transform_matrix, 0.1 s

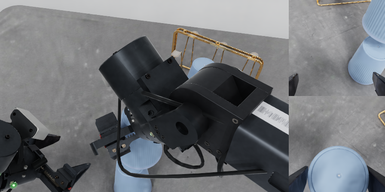R 245 -11 233, 50 33 -80, 64 -76 8, 63. L 205 111 152, 68 -41 -61, -50 -86 2, 84. Camera -27 -81 622, 64 14 -76, 22 -98 0
right matrix: 0.587 0.640 0.496 0.245 0.553 -0.765 0.331 -0.011 0.591 0.080 -0.803 0.233; gripper: 0.063
left matrix: 0.534 -0.503 0.679 0.205 -0.289 -0.864 -0.412 0.111 0.794 0.023 -0.607 0.152; gripper: 0.084

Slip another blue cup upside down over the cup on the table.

right matrix: 0.595 0.631 0.499 0.239 0.546 -0.772 0.325 -0.004 0.590 0.079 -0.804 0.225; gripper: 0.048
left matrix: 0.593 -0.477 0.649 0.206 -0.309 -0.879 -0.363 0.138 0.744 0.014 -0.668 0.160
